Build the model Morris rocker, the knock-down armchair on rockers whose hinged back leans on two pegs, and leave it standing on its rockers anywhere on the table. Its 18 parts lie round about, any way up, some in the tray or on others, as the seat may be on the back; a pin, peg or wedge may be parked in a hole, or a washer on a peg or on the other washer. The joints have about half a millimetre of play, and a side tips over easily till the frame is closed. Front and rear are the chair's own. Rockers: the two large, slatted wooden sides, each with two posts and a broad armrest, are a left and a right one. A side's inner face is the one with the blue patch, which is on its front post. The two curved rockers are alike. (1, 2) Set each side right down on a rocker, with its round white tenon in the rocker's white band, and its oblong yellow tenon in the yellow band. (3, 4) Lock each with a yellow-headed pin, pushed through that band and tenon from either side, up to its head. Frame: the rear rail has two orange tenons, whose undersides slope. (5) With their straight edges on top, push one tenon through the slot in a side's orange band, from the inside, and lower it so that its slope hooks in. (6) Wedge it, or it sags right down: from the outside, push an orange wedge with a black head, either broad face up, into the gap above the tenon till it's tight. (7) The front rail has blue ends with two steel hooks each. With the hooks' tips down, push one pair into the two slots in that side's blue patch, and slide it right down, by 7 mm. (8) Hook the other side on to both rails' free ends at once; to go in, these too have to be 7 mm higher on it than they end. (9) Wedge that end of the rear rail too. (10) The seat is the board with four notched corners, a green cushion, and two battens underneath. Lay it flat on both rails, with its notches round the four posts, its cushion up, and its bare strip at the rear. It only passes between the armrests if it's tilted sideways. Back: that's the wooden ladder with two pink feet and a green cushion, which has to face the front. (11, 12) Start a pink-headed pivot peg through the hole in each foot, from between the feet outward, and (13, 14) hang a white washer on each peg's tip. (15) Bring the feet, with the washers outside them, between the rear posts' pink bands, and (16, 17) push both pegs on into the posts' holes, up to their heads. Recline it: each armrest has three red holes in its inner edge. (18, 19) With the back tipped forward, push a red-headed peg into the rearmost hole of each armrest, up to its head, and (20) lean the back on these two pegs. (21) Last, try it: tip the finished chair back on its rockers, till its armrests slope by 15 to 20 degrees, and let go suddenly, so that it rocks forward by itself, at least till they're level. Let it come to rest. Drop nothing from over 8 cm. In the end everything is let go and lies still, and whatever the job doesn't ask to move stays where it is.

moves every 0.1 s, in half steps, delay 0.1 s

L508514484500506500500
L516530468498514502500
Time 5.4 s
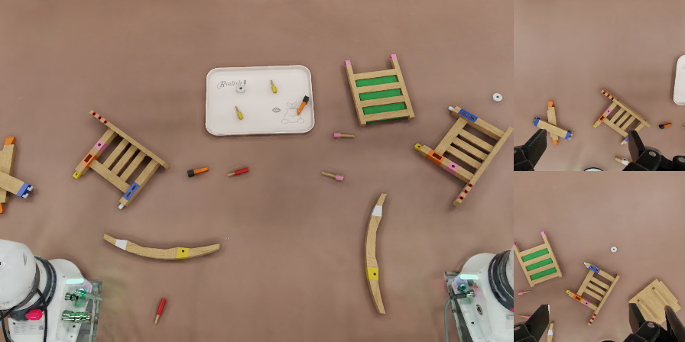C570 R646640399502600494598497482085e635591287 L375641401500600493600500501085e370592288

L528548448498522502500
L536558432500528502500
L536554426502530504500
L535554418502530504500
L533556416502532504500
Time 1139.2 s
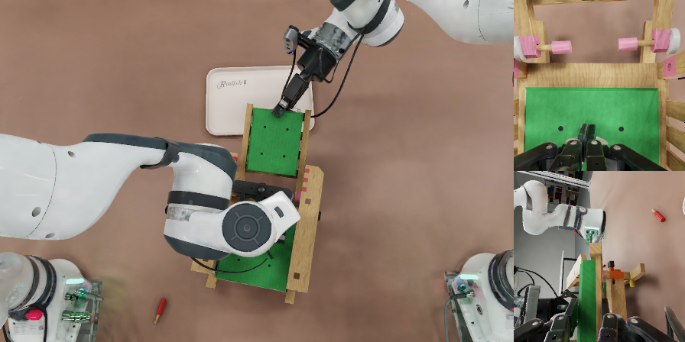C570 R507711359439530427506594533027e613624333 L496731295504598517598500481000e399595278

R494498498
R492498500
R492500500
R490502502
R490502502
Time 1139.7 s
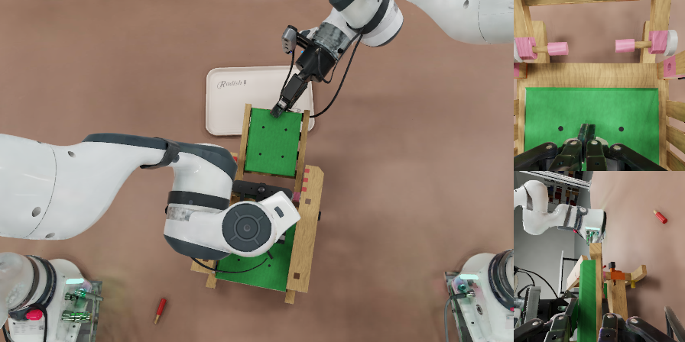C570 R506710359439531427506594534027e613623333 L496731295504598517598500481000e399595278

R490502502
R492502502
R492502502
R494502504
R494502504
R494502504
R496502504
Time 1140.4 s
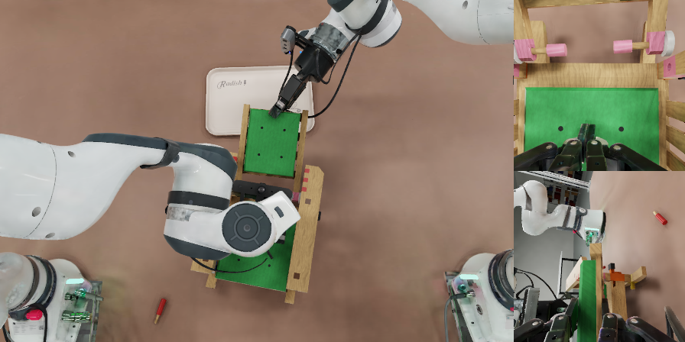C570 R505710359439531427506594535027e613623333 L496731295504598517598500481000e399595278

R498500504
hold
hold
hold
hold
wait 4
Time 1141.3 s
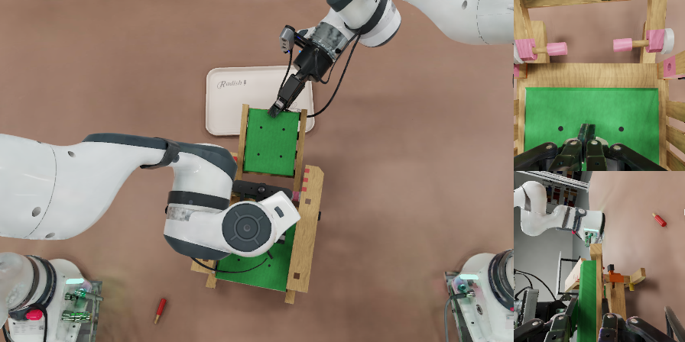C570 R504710359438532428507593536027e612623332 L496731295504598517598500481000e399595278

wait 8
R500500496498502500490
R500498496498504502490
R500500496
R500500494
R502502492500506502490
R502502492
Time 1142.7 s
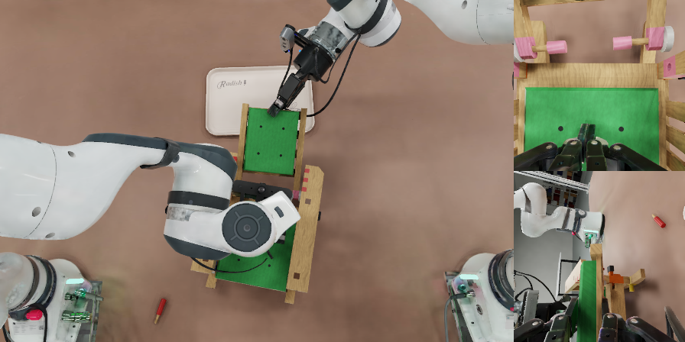C570 R504710360438531428507594535027e612623332 L496731295504598517598500481000e399595278

R502502492
R504500492
R504500492
R504498492504504502490
R506498492504504502490
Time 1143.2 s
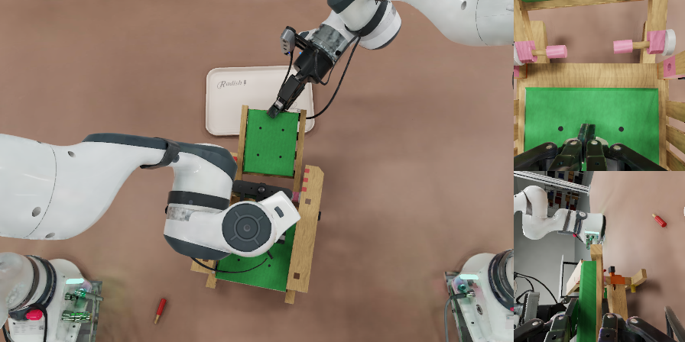C570 R504711359437530429507594533027e612623332 L496731295504598517598500481000e399595278

R508498492504504502490
R508498492506506502490
R510498492506506502490
R512498490506506502490
R512498490506504502490
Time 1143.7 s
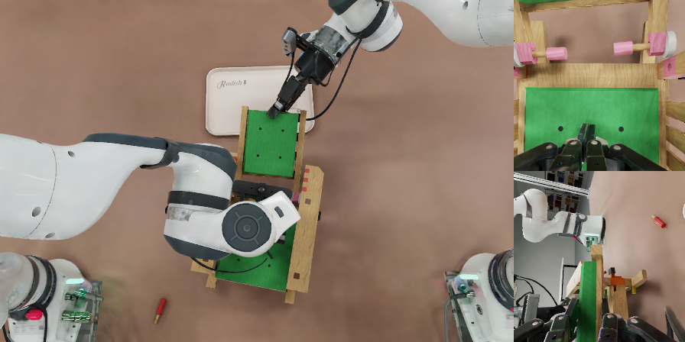C570 R504711359435530430508594533027e613622332 L496731295504598517598500481000e399595278

R512498490506504502490
R512498492506504502490
R510498492504504502490
R510498492
R508498494
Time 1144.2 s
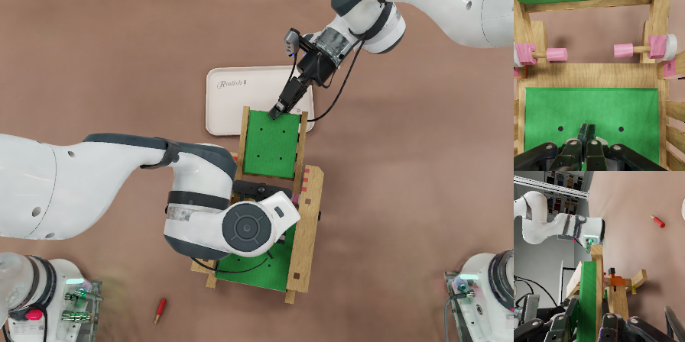C570 R505711358434530431509594533027e613620330 L496731295504598517598500481000e399595278

R508498494
R506498494
R506498496
R504498496
hold
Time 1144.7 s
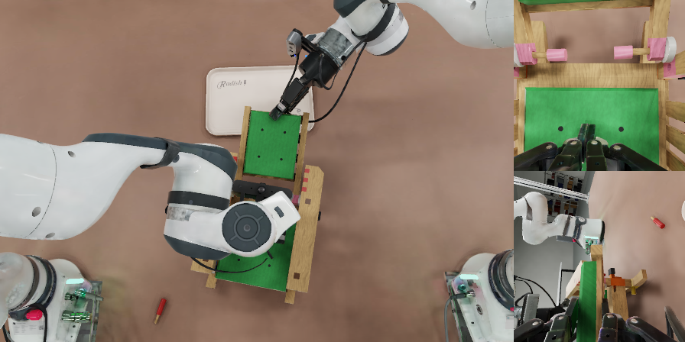C570 R505710358433531433508594534027e614619330 L496731295504598517598500481000e399595278

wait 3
R502502500
R504502500
R506502498500500502490
R506502498500502502490
R508500498500504504490
R508500496
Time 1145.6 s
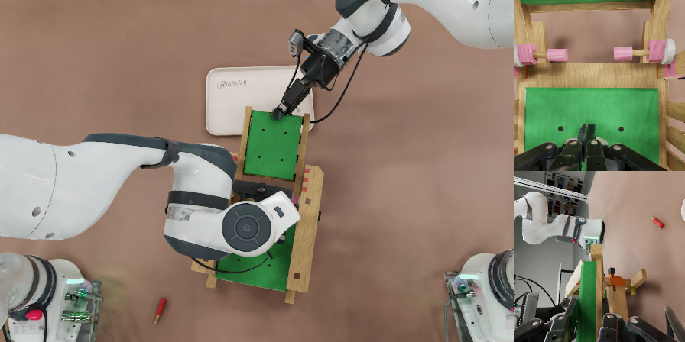C570 R506710357432530433508594534027e615618329 L496731295504598517598500481000e399595278

R506498496
R502494494502504502490
R498492492
R496492492
R494492492
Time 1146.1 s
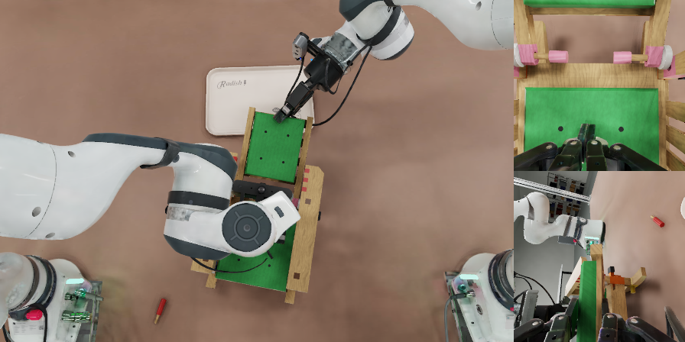C570 R508711356431529434507594535027e616617329 L496731295504598517598500481000e399595278

R492492492
R492492490
R490494488
R488494488
R488494488
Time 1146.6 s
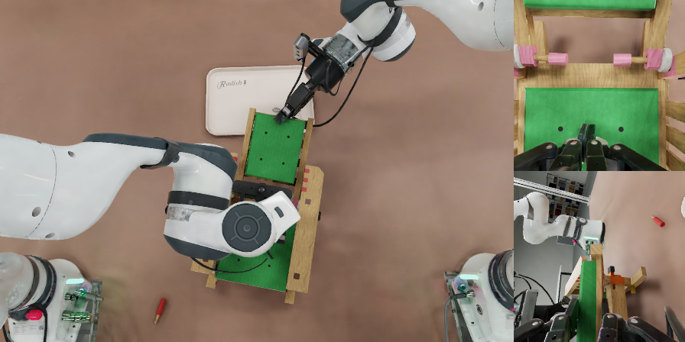C570 R508711355431530435507593535027e616616328 L496731295504598517598500481000e399595278

R488494488
R488496490
R488496492
R488496492
R488496492
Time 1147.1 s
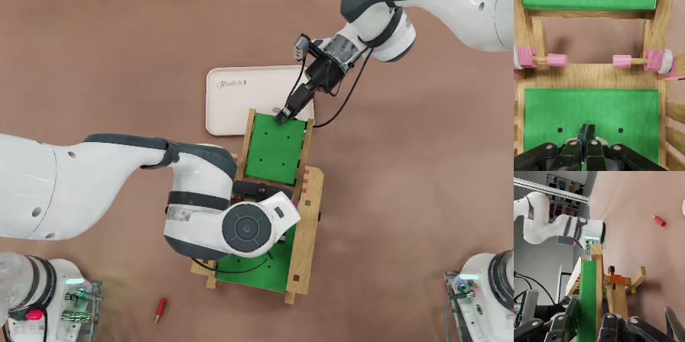C570 R508711355431530435507593535027e616616328 L496731295504598517598500480000e399595278

R488496492
R490498496
R492500498
R492500498
R494502496
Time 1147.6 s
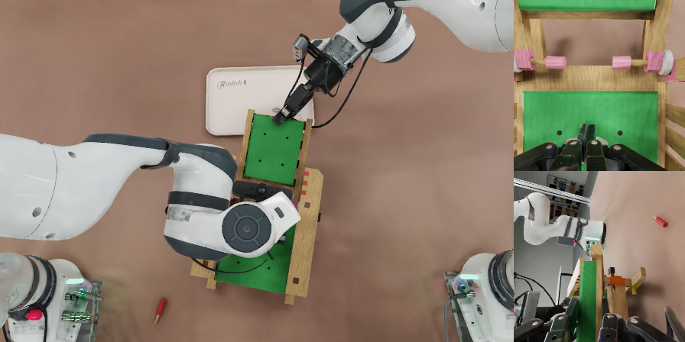C570 R507710355430530435507593535027e616615327 L496731295504598517598500481000e399595278

R496502496
R496502496
R496502496
R496502496
R498502496
R498502496
R498502496
R498502496
R498502496
R496500498
R496498498502498498490
R496494500
R494492502504496498490
R494488504504496498490
R494486504506496498490
R496486506506494498490
R496486508506494498490
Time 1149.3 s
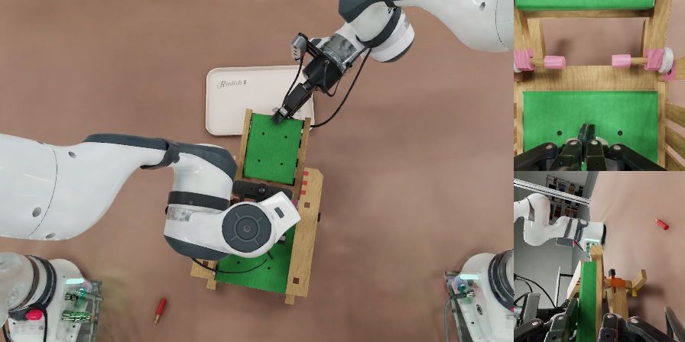C570 R506709355430531436507593537027e616615326 L496731295504598517598500481000e399595278

R496486510504492498490
R496488510504490498490
R494488512504490498490
R494488514502488498490
R494490514502488496490
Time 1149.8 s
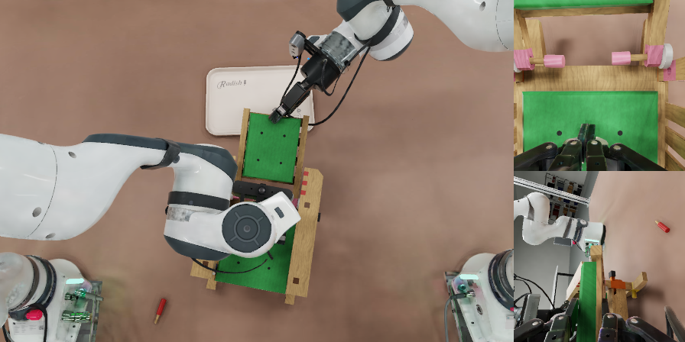C570 R504708355431532436506592539027e615614326 L496731295504598517598500480000e399595278

R494492516500486496490
R496492516498486496490
R498494516496486496490
R500496516494486496490
R504498516494488496490
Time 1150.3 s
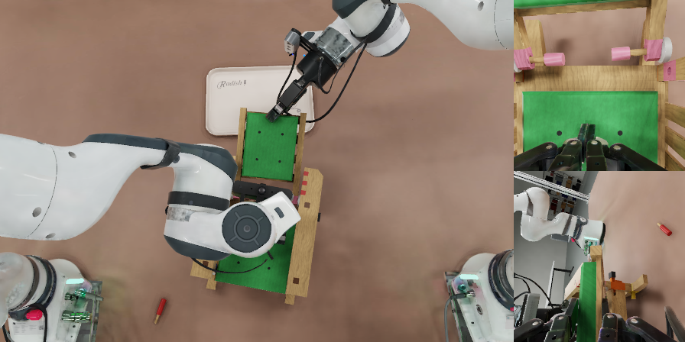C570 R503706355433534435505591542027e614615326 L496731295504598517598500481000e399595278

R506498514492488496490
R508498514492488496490
R508498512492490496490
R506498514494492498490
R506496514496494500490
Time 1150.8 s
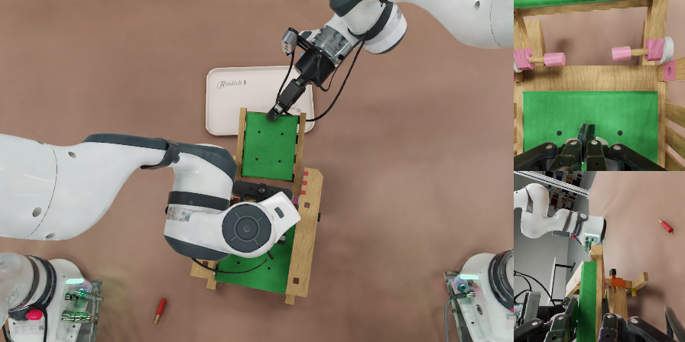C570 R503707355435532431505592539027e614617328 L496731295504598517598499481000e399595278

R506496518
R508492516
R506492514
R506494510
R504496506
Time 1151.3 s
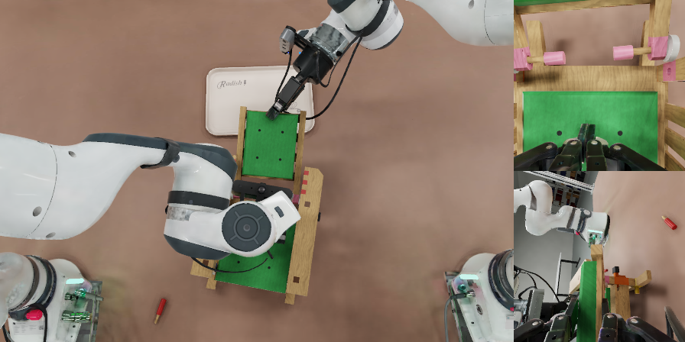C570 R504707356437532429504593538027e613619330 L497731295504598517598499481000e399595278

R502498504 L496500498
L496500498
L496500496
L496500496
L496500496
L496500496
L496500496
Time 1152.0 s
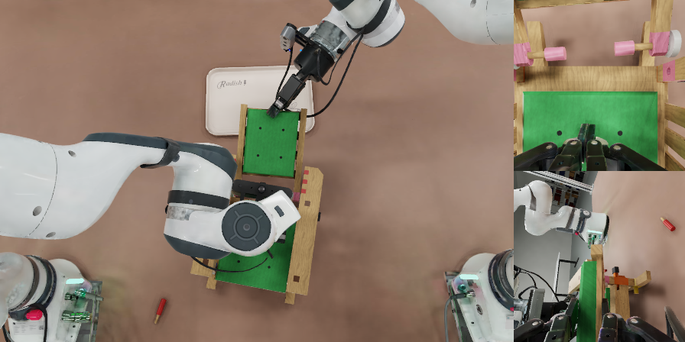C570 R504706357437532429504592539027e613619329 L497731295504598517598499481000e399595278

R500504496 L496500496
R502504496 L496500496
R502504494 L496500496
R500500496 L496500496
L496500496
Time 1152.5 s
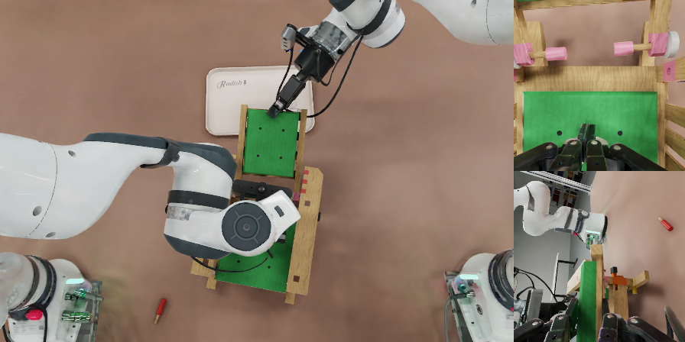C570 R504707357437533430505592539027e614619329 L497731295504598517598499481000e399595278

L496500496
L496500496
L496500496
L496500496
L496500496
L496500496
R500500502 L496500496
L496500496
R502500504500502502490 L496500496
R504500504498504502490 L496500496
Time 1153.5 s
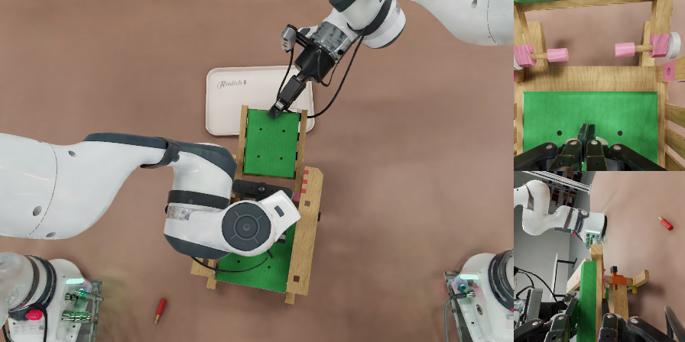C570 R504706357437534430505592540027e614618329 L497731295504598517598499481000e399595278

R508500506498506500490 L496500496
R510500506498506500490 L496500496
R512500506498506500490 L496500496
R512498504498506502490 L496500496
R512498504498506502490 L496500496
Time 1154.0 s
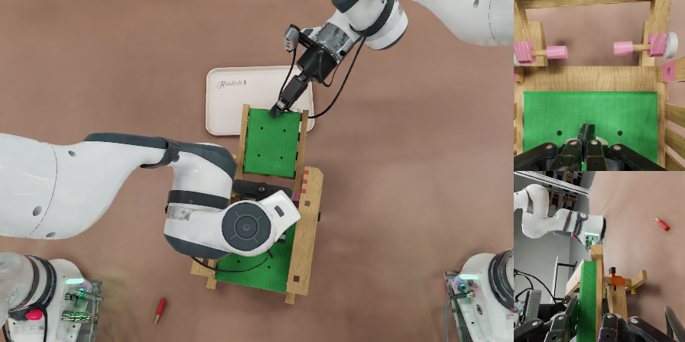C570 R505707358435533432506592538027e614618329 L497731295504598517598499481000e399595278

R512498504498506502490 L496500496
R512498504498506500490 L496500496
R510498504500506500490 L496500496
R510496504500506500490 L496500496
R510496504500506500490 L496500496
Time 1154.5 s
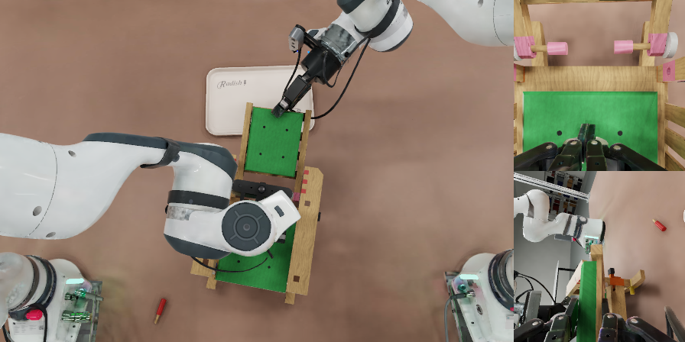C570 R507708358433532434507592538027e616617328 L497731295504598517598499481000e399595278

R510496504498506500490 L496500496
R508496504 L496500496
R504496504498506502490 L496500496
R502496504 L496500496
R498498504 L496500496
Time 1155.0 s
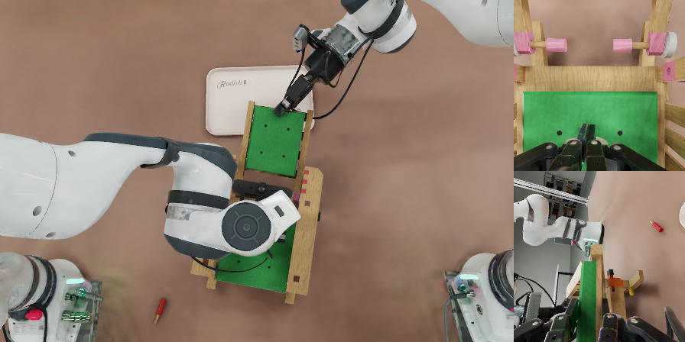C570 R507708359430531435508593537027e616616328 L497731295504598517598499481000e399595278

R498496504500504500490 L496500496
R496496504 L496500496
R496496504 L496500496
R496496502 L496500496
R496496502 L496500496
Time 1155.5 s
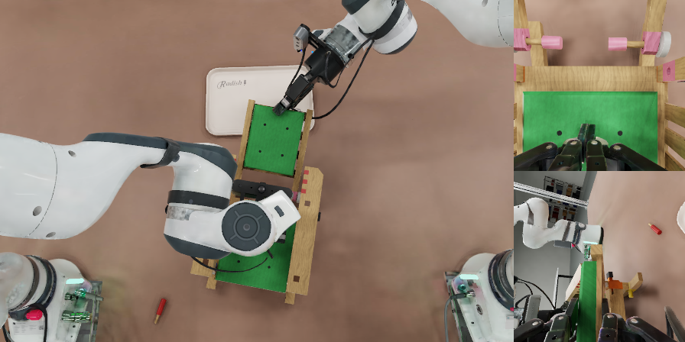C570 R507708360430532436508593537027e616616328 L497731295504598517598499481000e399595278

R496496500 L496500496
R496496500 L496500496
R498496500 L496500496
L496500496
L496500496
L496500496
L496500496
L496500496
L496500496
L496500496
L496500496
R500500498500502500490 L496500496
L496500496
R502502496 L496500496
R504502496500504500490 L496500496
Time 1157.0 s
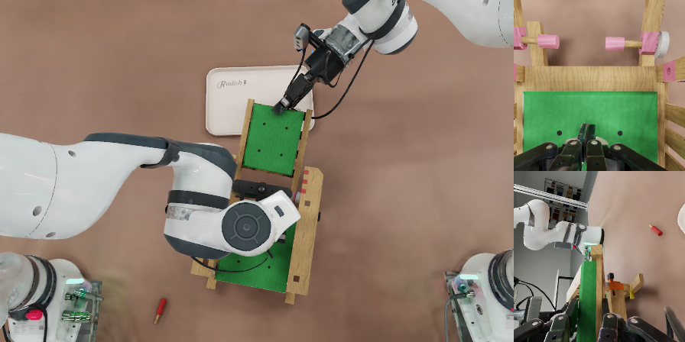C570 R507708360429531437509593536027e617615327 L497731295504598517598499481000e399595278

R504502496 L496500496
R506502494502504500490 L496500496
R508500494 L496500496
R510500494502504502490 L496500496
R508498494 L496500496
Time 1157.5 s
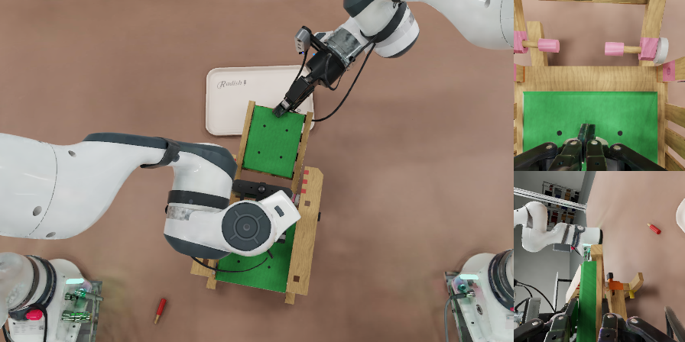C570 R507708358428532438511593536027e617614326 L497731295504598517598499481000e399595278

R510500494 L496500496
R510500496 L496500496
R508500496504502504490 L496500496
R508498498 L496500496
R508498498 L496500496
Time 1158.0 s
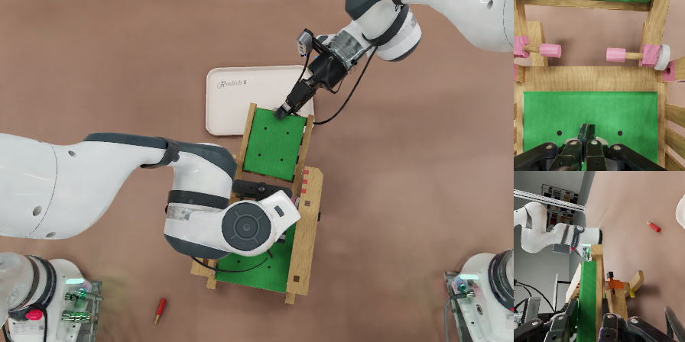C570 R508708357427532440511593536027e617613324 L497731295504598517598499481000e399595278

R508496500 L496500496
R508496500 L496500496
R508496502 L496500496
R510496502 L496500496
R510498502 L496500496
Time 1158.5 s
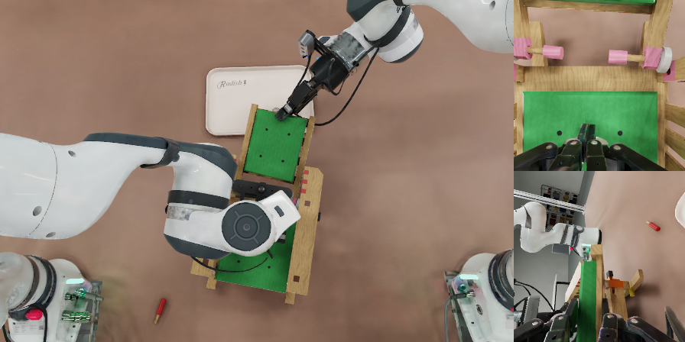C570 R509708356427533440512593536027e617612324 L497731295504598517598499481000e399595278

R510496502 L496500496
R510496502 L496500496
R510496502 L496500496
R510496502 L496500496
R508496502 L496500496
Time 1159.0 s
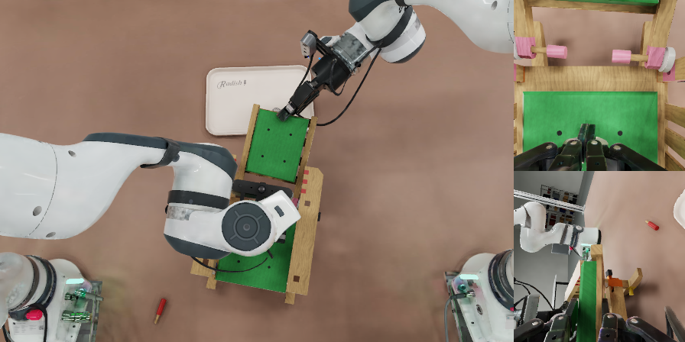C570 R510709356427533440512593536027e618611323 L497731295504598517598499481000e399595278

R508496500 L496500496
R508496500 L496500496
R508496500 L496500496
R506496500 L496500496
R504496500 L496500496
R504496498 L496500496
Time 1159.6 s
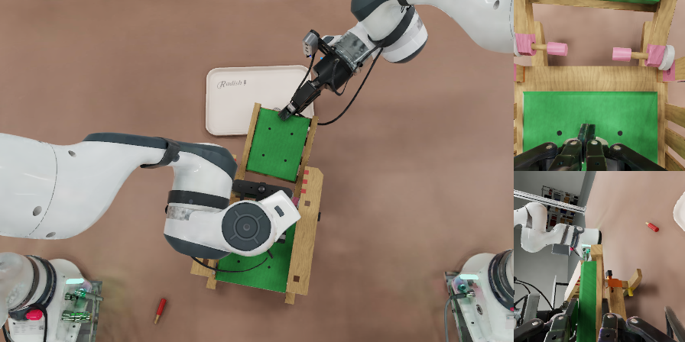C570 R510708357426532441511592537027e618611323 L497731295504598517598499481000e399595278

R502498496 L496500496
R502498496 L496500496
R502498496 L496500496
L496500496
L496500496
L496500498
L496500498
L496500498
L496500498
L496500498
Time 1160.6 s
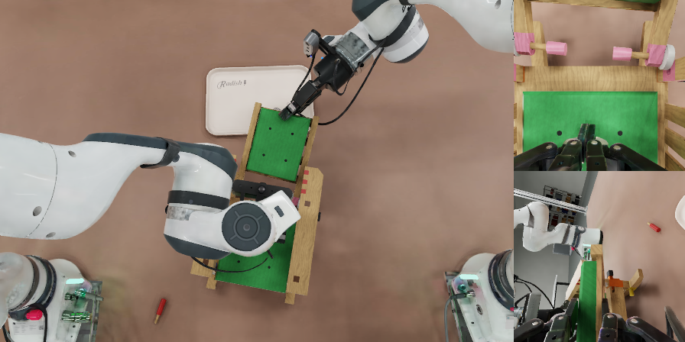C570 R510708356426531440510592537027e619611323 L497731295504598517598499481000e399595278

L496500498
L496500498
L496500498
R500502500 L496500498
R498502500 L496500498
R496500498500496498490 L496500498
R494500498 L496500498
R492500498500494498490 L496500498
R490502498500492496490 L496500498
R488502500500492496490 L496500498
R488504502502490496490 L496500498
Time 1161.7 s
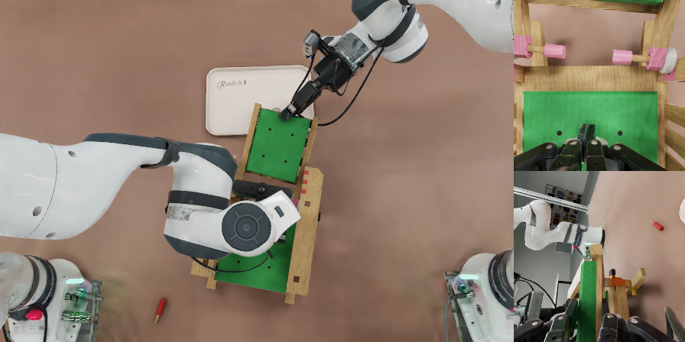C570 R510707355427531439508593537027e619611323 L497731295504598517598499481000e399595278

R486506502500490496490 L496500498
R484508504500490496490 L496500498
R482510504500490496490 L496500498
R480512506498492494490 L496500498
R480512506498492494490
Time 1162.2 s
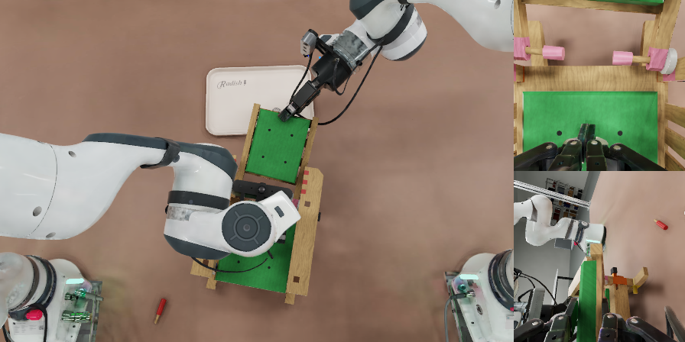C570 R510706355429532437507592538027e618611323 L497731295504598517598499481000e399595278

R478514506498492496490
R480514508498492496490
R480516508496492496490
R482518510496494496490
R482518510496494496490
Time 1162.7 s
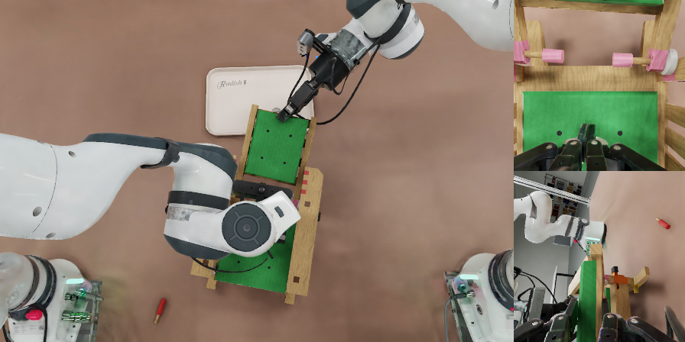C570 R509705354430532436507592539027e617612324 L497731295504598517598499481000e399595278

R484518510496494496490
R484518512496494496490
R484518512
R486514512
R490510512
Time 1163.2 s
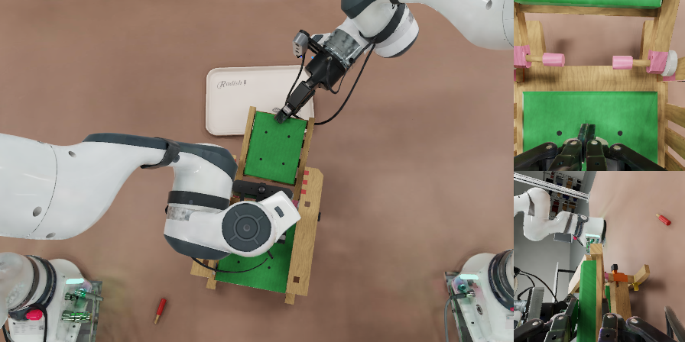C570 R507707354433532433507593537027e617614326 L497731295504598517598499481000e399595278

R494504512
R496500510
R496494508
R498494506
R498494506
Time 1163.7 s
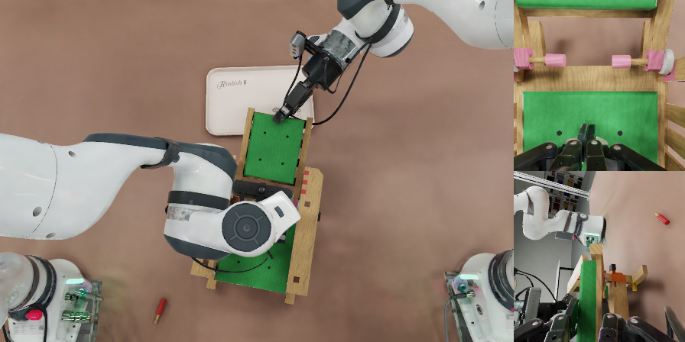C570 R507708355433532433507593537027e616616327 L497731295504598517598499481000e399595278

R498494504
R500496502
R500496502
hold
hold
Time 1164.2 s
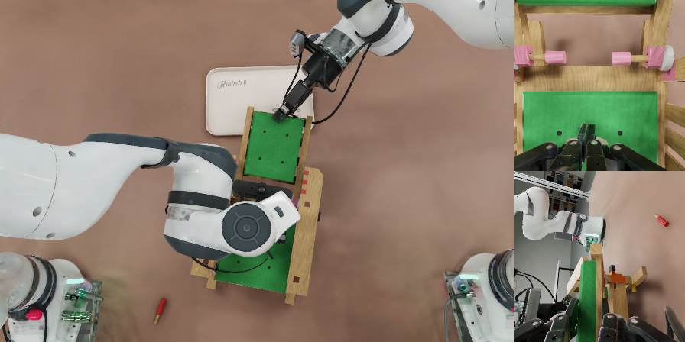C570 R507708356433532433507593537027e616616327 L497731295504598517598499481000e399595278

hold
R500498496
R500498496
R500500494
R500500494
R500500494
R498500494
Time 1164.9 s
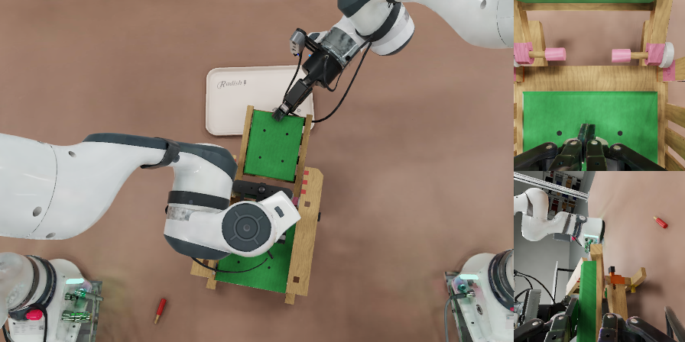C570 R507708356433533434508592538027e616615327 L497731295504598517598499481000e399595278

R496498494500498500490
R494498494
R494498492
R494498490
R494498488
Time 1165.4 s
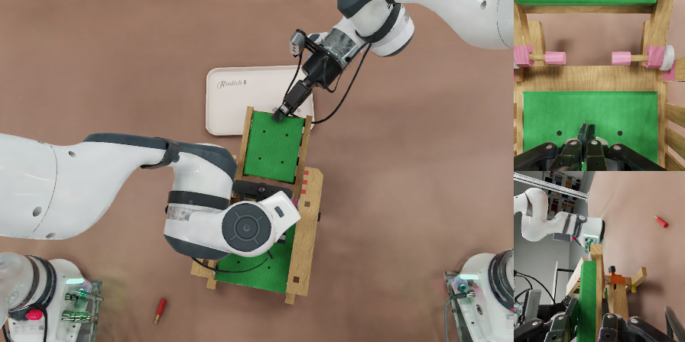C570 R506708355433533434508592538027e616615326 L497731295504598517598499481000e399595278

R494498488
R496498486
R496498488
R496498488
R496498488
